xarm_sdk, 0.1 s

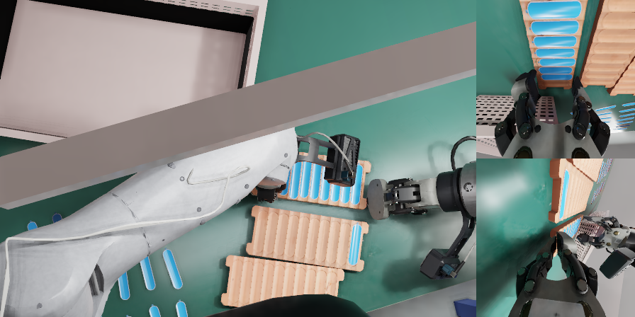R 275 -239 21, 13 80 -59, 9 58 81, 0. L 350 -107 30, -4 -11 -99, -93 36 0, 62. Camera 205 -17 1186, 15 -4 -99, -23 -97 0
right.set_servo_cartesian([275.4, -239.3, 21.0, 125.9, 0.0, 170.8])
right.set_gripper_position(0)
left.set_servo_cartesian([350.0, -107.1, 29.7, 180.0, -6.7, -111.0])
left.set_gripper_position(440)

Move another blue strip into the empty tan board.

right.set_servo_cartesian([275.5, -239.3, 21.1, 125.7, 0.1, 170.9])
left.set_servo_cartesian([347.9, -107.3, 24.7, 179.9, -6.8, -110.9])
left.set_gripper_position(437)
